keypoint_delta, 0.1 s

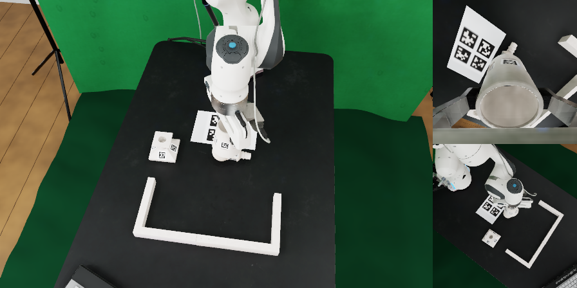R 32 774 577, 0 100 1, 39 1 -92, 67. Camera 941, 0 83 56, 100 0 0

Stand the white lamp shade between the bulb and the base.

R438500514501501493497500505
